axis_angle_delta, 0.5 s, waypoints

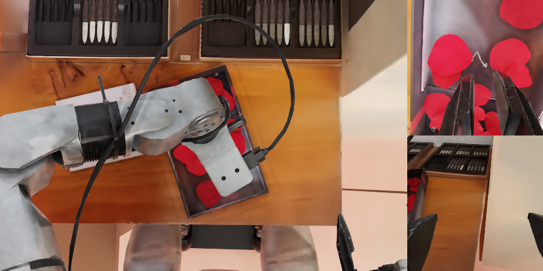R 119 -199 121, 94 15 -31, 15 -99 -2, 82. L 213 17 38, -16 -9 -98, -52 85 1, 15. Camera 160 8 709, 10 3 -99, 2 -100 -2

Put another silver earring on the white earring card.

right position: 0.0 0.0 0.0
left position: -1.3 -0.3 0.3; rotation: -0.08 0.06 1.00 30.3; gripper: 1.5
